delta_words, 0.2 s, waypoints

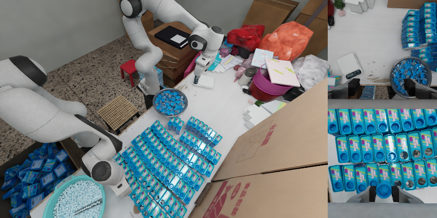R -231 805 53, -1 100 0, 62 0 -78, 28. L 270 616 682, -2 100 -1, -66 -2 -75, 78. Camera 957, 0 85 53, 100 0 0

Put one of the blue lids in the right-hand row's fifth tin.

R left 2 down 2 near 6 tipaway 0 close 1 L right 0
